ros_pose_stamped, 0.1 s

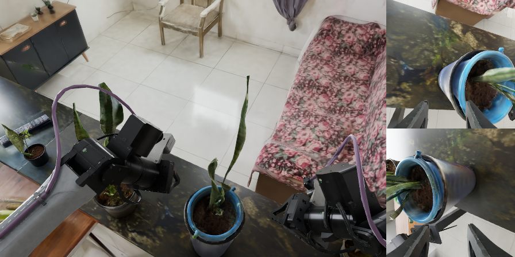R 164 -177 283, 38 50 -78, -28 -74 -61, 33. L 253 74 299, 35 -43 -83, -31 -89 33, 34. Camera -111 -2 894, 66 3 -75, 2 -100 -2
right_pose: {position: {x: 0.1640, y: -0.1773, z: 0.2829}, orientation: {x: -0.922, y: 0.197, z: -0.143, w: 0.299}}
right_gripper: {position: 0.0329}
left_pose: {position: {x: 0.2532, y: 0.0744, z: 0.2993}, orientation: {x: 0.950, y: -0.120, z: 0.209, w: 0.199}}
left_gripper: {position: 0.0338}

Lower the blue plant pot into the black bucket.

right_pose: {position: {x: 0.1637, y: -0.1774, z: 0.2826}, orientation: {x: -0.923, y: 0.197, z: -0.143, w: 0.299}}
right_gripper: {position: 0.0340}
left_pose: {position: {x: 0.2524, y: 0.0761, z: 0.2956}, orientation: {x: 0.953, y: -0.115, z: 0.206, w: 0.192}}
left_gripper: {position: 0.0343}
